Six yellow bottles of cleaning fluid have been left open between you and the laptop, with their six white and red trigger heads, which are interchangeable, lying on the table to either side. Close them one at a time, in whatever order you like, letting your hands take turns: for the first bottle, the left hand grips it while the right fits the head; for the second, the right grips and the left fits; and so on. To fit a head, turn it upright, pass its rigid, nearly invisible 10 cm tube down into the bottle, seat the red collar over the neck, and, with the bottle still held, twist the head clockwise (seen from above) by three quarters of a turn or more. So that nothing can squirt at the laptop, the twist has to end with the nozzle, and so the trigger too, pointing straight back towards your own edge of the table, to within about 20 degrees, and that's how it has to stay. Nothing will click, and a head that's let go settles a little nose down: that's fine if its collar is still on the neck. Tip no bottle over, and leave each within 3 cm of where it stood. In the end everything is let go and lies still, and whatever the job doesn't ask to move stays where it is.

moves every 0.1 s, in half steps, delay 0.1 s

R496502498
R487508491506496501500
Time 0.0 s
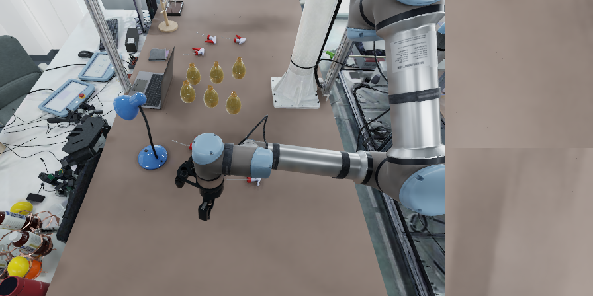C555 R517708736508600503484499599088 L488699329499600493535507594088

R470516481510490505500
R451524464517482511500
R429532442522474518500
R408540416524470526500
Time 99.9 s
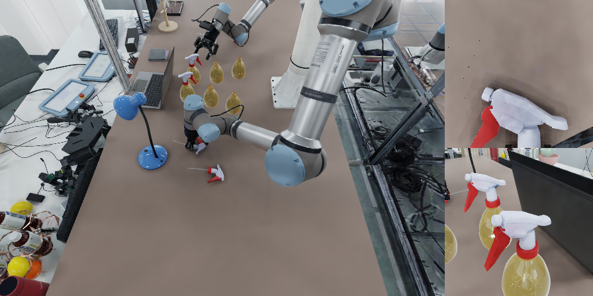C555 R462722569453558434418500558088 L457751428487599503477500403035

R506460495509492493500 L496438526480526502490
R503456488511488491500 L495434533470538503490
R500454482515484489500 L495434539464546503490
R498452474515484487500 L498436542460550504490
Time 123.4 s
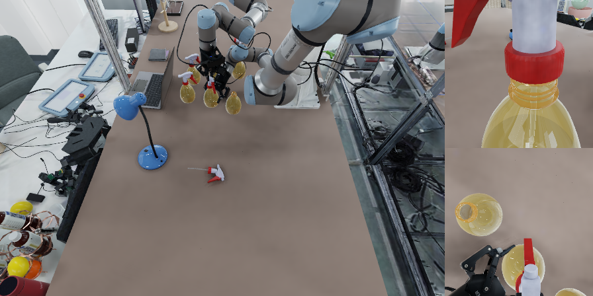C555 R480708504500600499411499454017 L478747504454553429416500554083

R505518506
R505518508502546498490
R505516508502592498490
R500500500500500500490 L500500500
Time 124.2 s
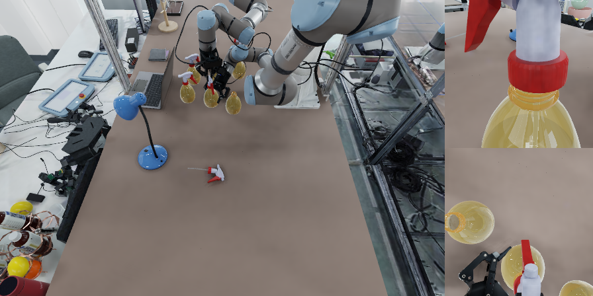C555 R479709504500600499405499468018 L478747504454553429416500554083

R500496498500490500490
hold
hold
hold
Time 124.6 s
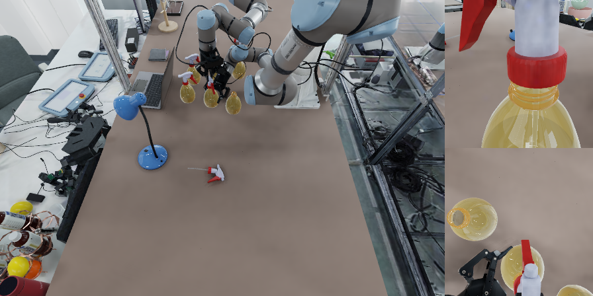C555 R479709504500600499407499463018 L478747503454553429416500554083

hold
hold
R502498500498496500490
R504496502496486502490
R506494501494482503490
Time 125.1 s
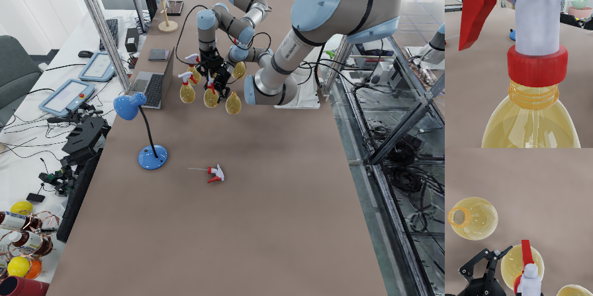C555 R480709504500600499408499462018 L478747504454553429416500554083

R504498504496484500490
R505502506498490500490
R502504504500494500490
R500504504
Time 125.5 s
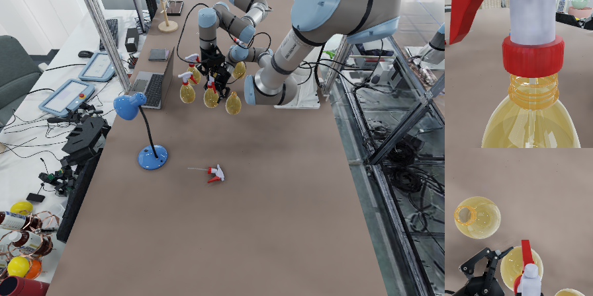C555 R480707503499600497410498456018 L478747504454553429416500554083

R500504504
R500504504
R500504504
R500504504
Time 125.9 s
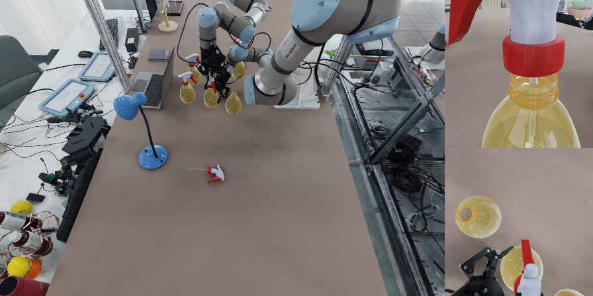C555 R480707504499600497411498455018 L478747504454553429416500554083

R500504502
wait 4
R502502500
R502504500
R502504500
R502506500
R502506500
R504508500
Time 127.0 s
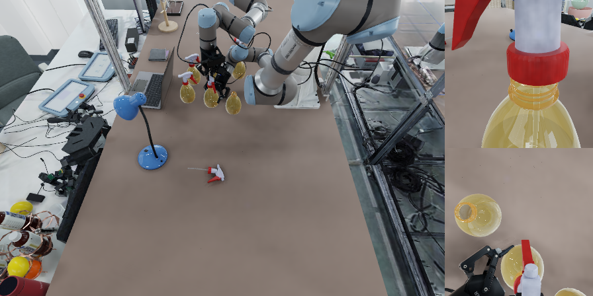C555 R480708504499600497411498455018 L478747504454553429416500554083

R502508500
R502506500
R502506498
R502508498
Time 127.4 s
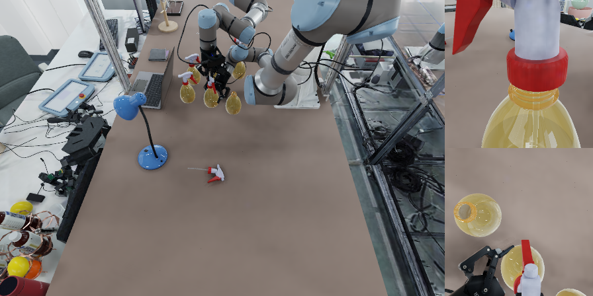C555 R480709504499600497411498455018 L478747504454553429416500554083

R502508498
R502506498
R502508498
R502508498
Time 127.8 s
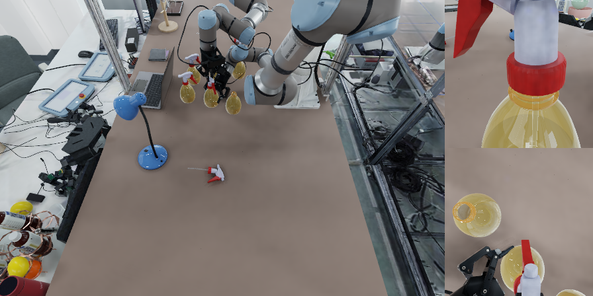C555 R480710504499600497411498455018 L478747504454553429416500554083

R502508500
R502506500
R502504500
hold
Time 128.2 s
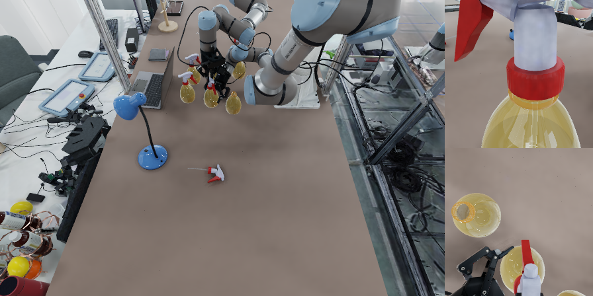C555 R480711504499600497411498455018 L478747504454553429416500554083

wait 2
R502502502
R500500504504500498490
R501500506506500497490
R501500506506500497490
R500498504
hold
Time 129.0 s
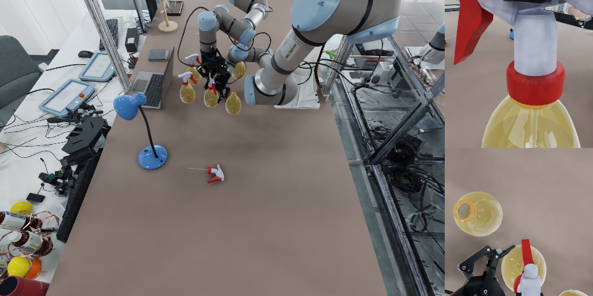C555 R480711505500600499411499455017 L478747504454553429416500554083

hold
hold
R498498502502546500490
R498498502500594500490
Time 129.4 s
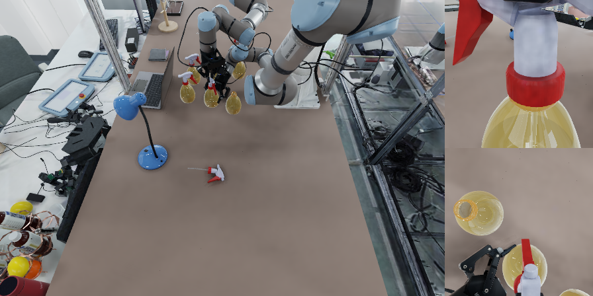C555 R480711505500600500410500455017 L478747504454553429416500554083

R498498500500636500490
R498498500500666500490
R498498500500680500490
R500498500500688500490
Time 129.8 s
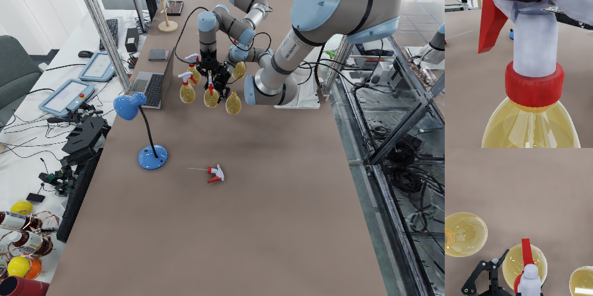C555 R480711505500600500400500502017 L478747504454553429416500554083

R500498500500694500490
R500498500500700498490
R500498500500704498490
R500498500500710498490
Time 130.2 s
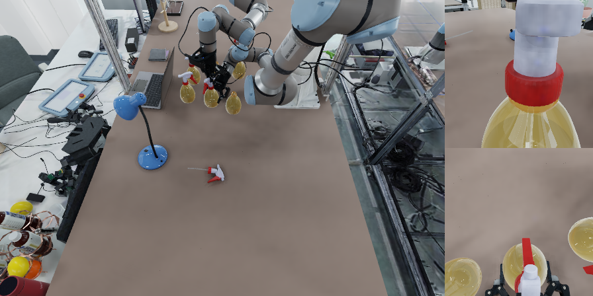C555 R480711505500600500432500573017 L478747504454553429416500554083

R500498498500716500490
R500498498500722500490
R498498500500726500490
R498498500500732500490
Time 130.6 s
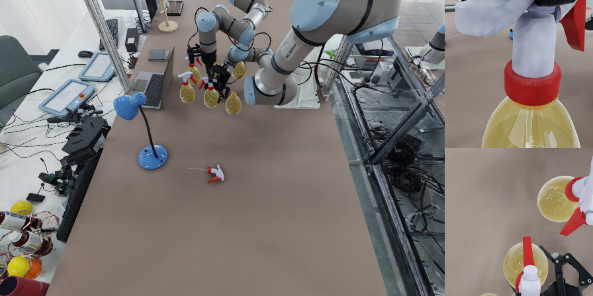C555 R480711505500600500488500599017 L478747504454553429416500554083

R498498500500738500490
R498496500500744500490
R498496500500750500490
R500496500500754500490
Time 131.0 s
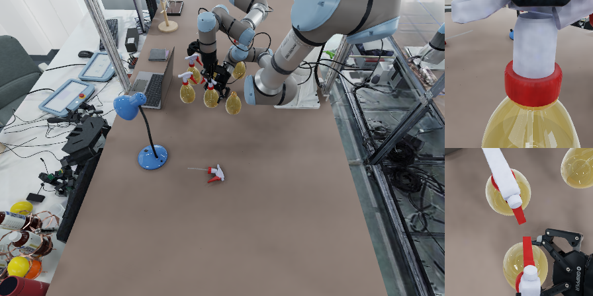C555 R480711505500600500556500583017 L478747504454553429416500554083

R500496500500760500490
R502496500500766500490
R502496500500772500490
R502498500500778500490
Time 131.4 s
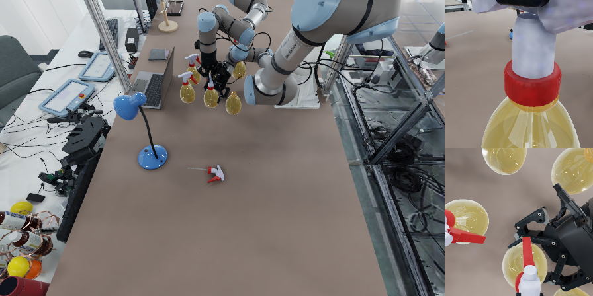C555 R480711505500600500596500526017 L478747504454553429416500554083

R504498498500782500490
R504498498500788500490
R506498497500794500490
R506498497500800500490
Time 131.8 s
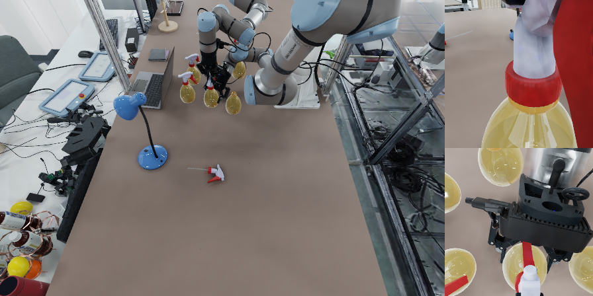C555 R480711505500600500590501457017 L478747503454553429416500554083

R506498497498758498490
R504498500498718496490
R504498500495676494490
R502498500493636493490
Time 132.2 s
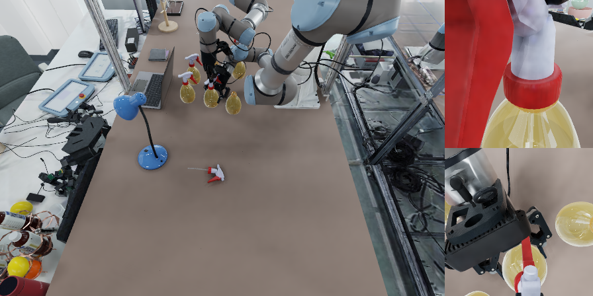C555 R481711505500600500540500408017 L478747504454553429416500554083

R502498500493596493490 L500500500500500500514
R500498502495556494490 L500500500500500500505
R498498502498530496490 L500500500500500500505
R498498502498514498490 L500500500500500500505
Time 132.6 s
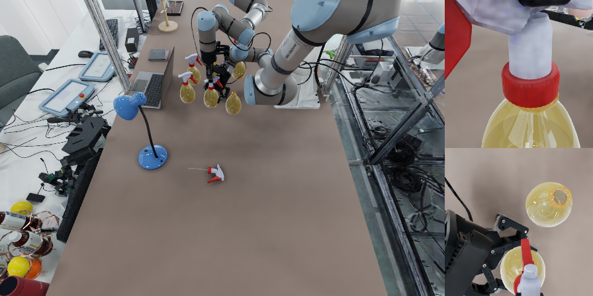C555 R481711505502600498495498400018 L478747504454553429416500554083

R498498502498506498490
R496498502
R496498502
R496498502
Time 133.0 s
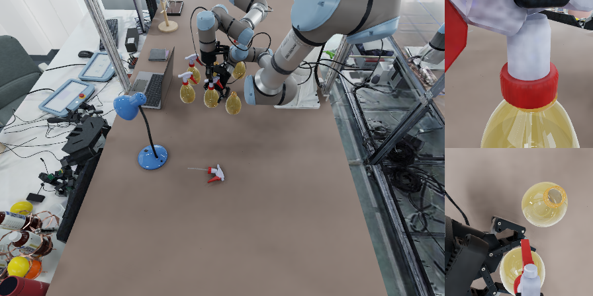C555 R482711505503600497491497400018 L478747504454553429416500554088

hold
hold
hold
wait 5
R502500498502500500532 L502496504
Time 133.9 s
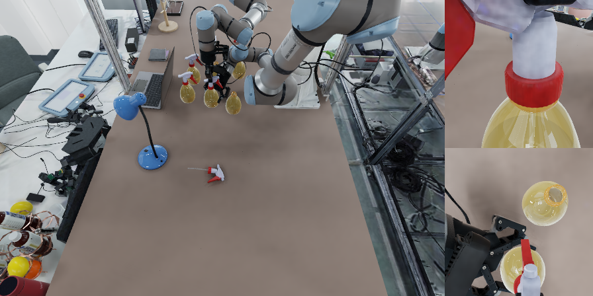C555 R481711505503600496491497400018 L478747504454553429416500554088

R502500498502500500532 L505492506
R502500498502500500532 L507486509
R502500498500500500532 L507482513
R502500496500500500529 L509480515
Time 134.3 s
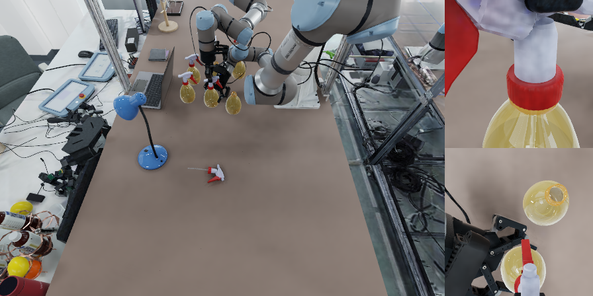C555 R481711505503600497491497400036 L478746504455553429416500554088

R502500498500500500513 L512478519
L514476519
L514476521
R502488500 L514476519
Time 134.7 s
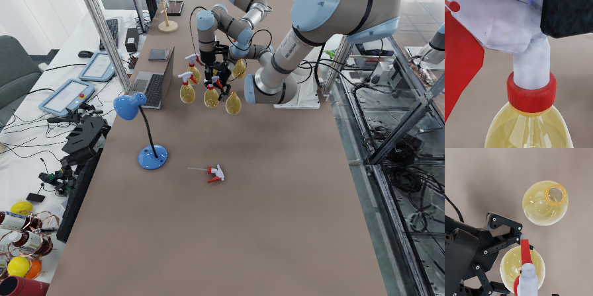C555 R481711505503600497491497400049 L480743506455553429416500554088

R500476500 L514478519
R500464500 L514478517
R500456500 L514478517
R496450502 L514478517
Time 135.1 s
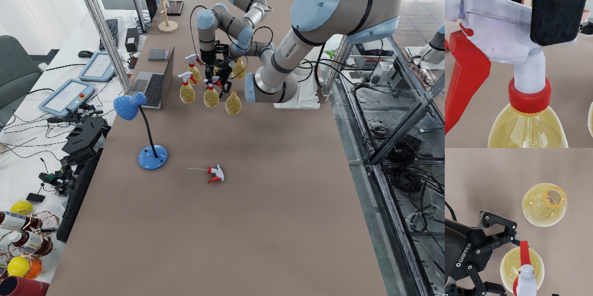C555 R482709505503600497491498400049 L481741508455553429416500554088

R494448503 L512478517
R494446503 L512480517
R494450503 L512480517
R496450502 L512480517
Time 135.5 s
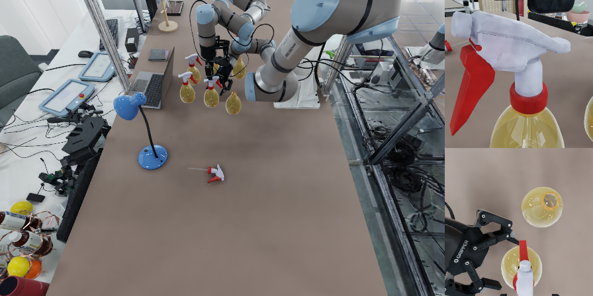C555 R482704505503600497491498400049 L482738509455553429416500554088

R496448502 L512480517
R496448502 L512480517
R494446503 L512480517
R494446503 L512480517
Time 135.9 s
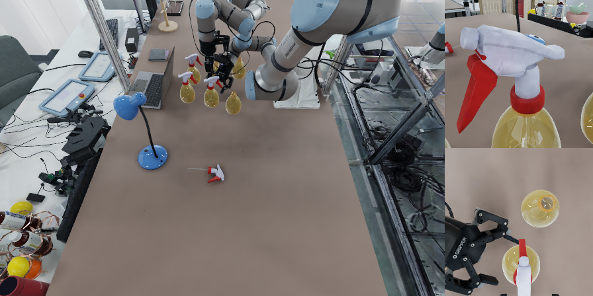C555 R482698505503600497491498400049 L483736511455553429416500554088

R494446503 L512480517
R494446503 L514480517
R496450502 L512480517
R496450504 L512480517
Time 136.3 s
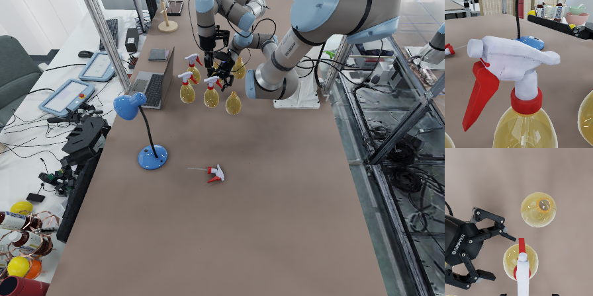C555 R482691504503600497491498400049 L484733513455553429416500554088

R496448504 L512480517
R496448504 L512480517
R494446503 L512480517
R494446503 L512480517
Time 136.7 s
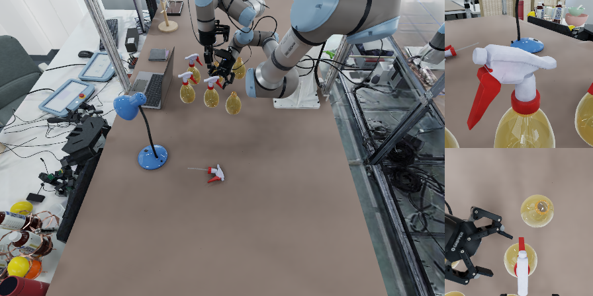C555 R482687505503600497491498400049 L485731515455553429416500554088

R494446503 L514478517
R494446503 L514478517
R496450502 L511480515
R496452502 L511482515
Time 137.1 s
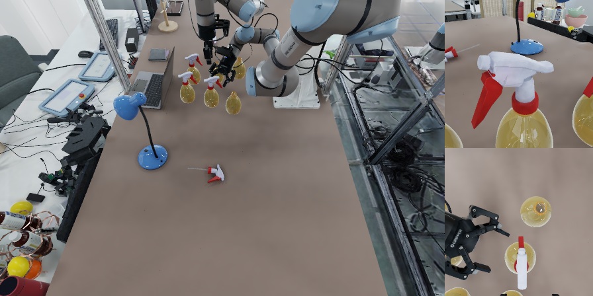C555 R482681505503600497491498400049 L486728516455553429416500554088

R496456502 L509484513
R496458502 L509484513
R496462502 L509486511
R496464504 L509486511
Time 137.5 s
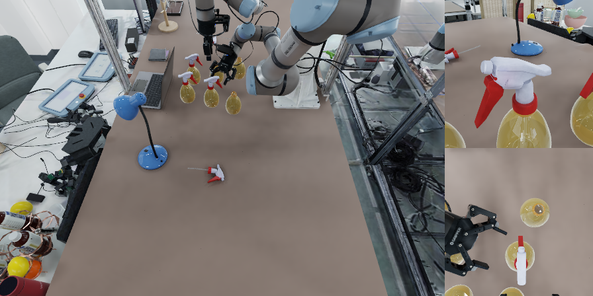C555 R482676504503600497491498400049 L487726518455553429416500554088

R496468504 L509488511
R494470505 L507490509
R494474503 L507490509
R494476503 L507492507
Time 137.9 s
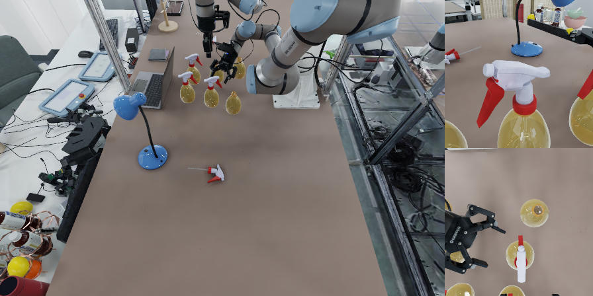C555 R482672505503600497491498400049 L488725519455553429416500554088

R496478502 L507492507
R496478502 L507492507
R496480502 L505494508
R496482502 L505494508
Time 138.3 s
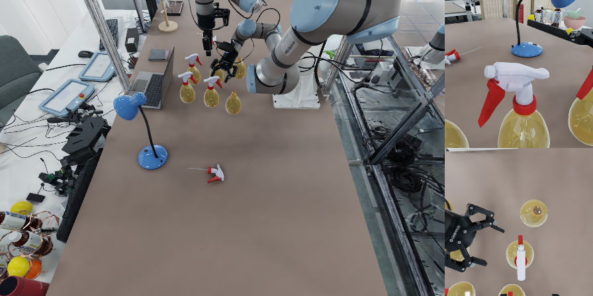C555 R482670505503600497491498400049 L488724520455553429416500554088

R496484502 L505494506
R496484502 L505496506
R496486502 L504496504
R496486504 L505496506
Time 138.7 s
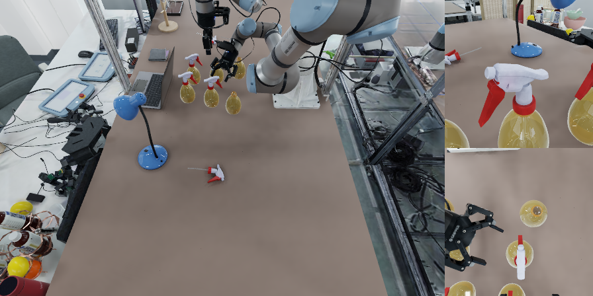C555 R482668504503600497491498400049 L489723520455553429416500554088

R496486504 L505496506
R496488504 L505496506
R496488502 L504496504
R496488502 L504496504
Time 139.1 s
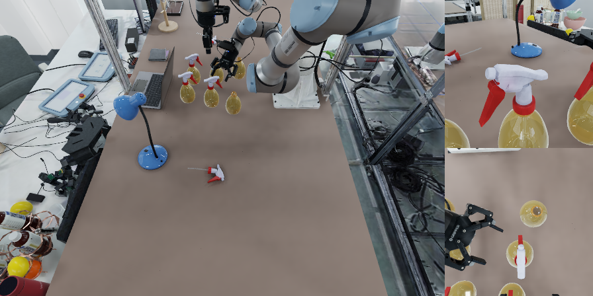C555 R482667505503600497491498400049 L489723520455553429416500554088

R494488503 L504496504
R494488503 L502496504
R494486503 L502498504
R496488502
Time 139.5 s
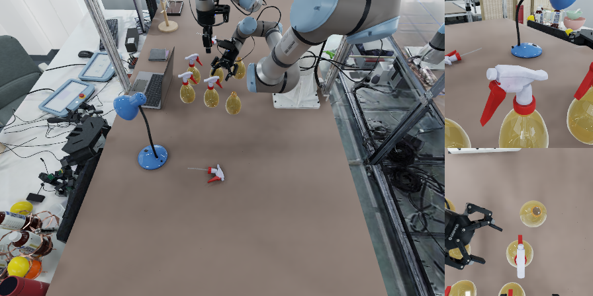C555 R482666505503600497491498400049 L489722521455553429416500554088

R496490502498454502500
R496492504496406504500
R496494504494364505500
R496494504495334507500
